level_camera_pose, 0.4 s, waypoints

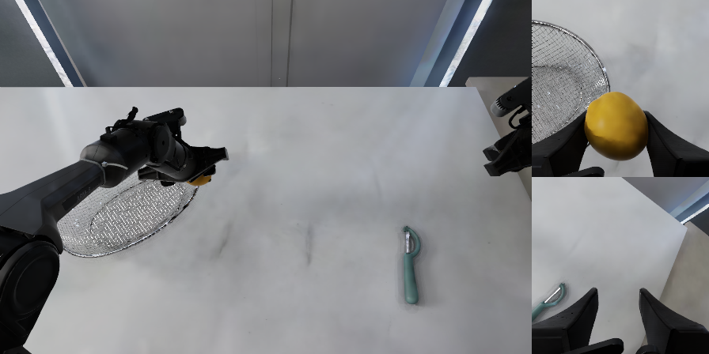R 395 469 391, -4 83 55, 85 -26 46, 46. L -139 592 426, 14 90 40, 97 -21 14, 56. Camera 714, 0 82 57, 100 0 0
R599617348496583555585474546046 L465648356514590540597479514056

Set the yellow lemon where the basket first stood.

L505654374515586549595474515045
